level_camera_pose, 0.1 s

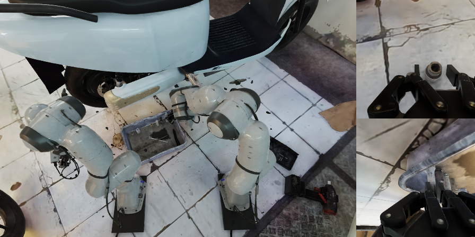R -84 1133 617, -60 76 23, -36 0 -93, 15. L -756 1172 319, -66 70 -27, -37 1 93, 55. Camera 1208, -1 88 47, 100 1 0
R479783404440576523464500407015 L311793330434570473463501593055

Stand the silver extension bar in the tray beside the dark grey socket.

R479784405440577523465500406000 L310795330434571474464500593055
